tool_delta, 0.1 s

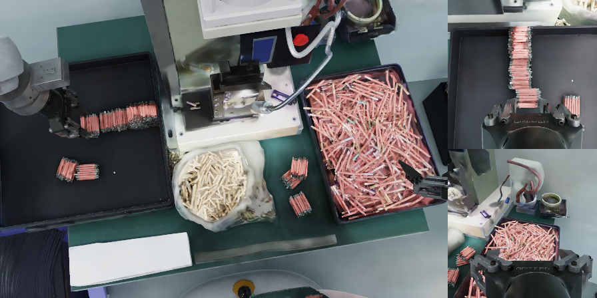R 359 843 265, -37 57 73, 90 0 45, 102. L -277 938 343, 25 97 4, 15 0 -99, 40. Camera 1012, 0 95 30, 100 0 0

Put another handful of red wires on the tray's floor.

L497492504500500500485
